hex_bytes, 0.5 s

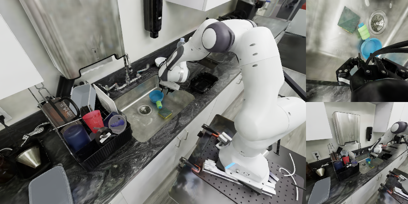R 90 827 883, -23 97 9, -92 -25 31, 41. Camera 782, 0 73 68, 100 0 0

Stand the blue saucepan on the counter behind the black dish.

80580382A7FC80580B873
